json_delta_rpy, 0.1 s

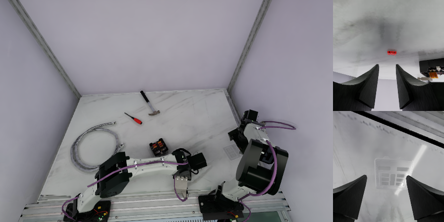R 262 -460 61, 15 -34 -93, -95 -31 -4, 79. L 193 -151 41, 27 -11 -96, 15 99 -7, 35. Camera -91 -61 842, 62 -2 -78, -5 -100 -1

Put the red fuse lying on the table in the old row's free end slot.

{"right": {"grip": 0.95}, "left": {"position": {"x": -0.3, "y": -0.1, "z": -0.1}}}
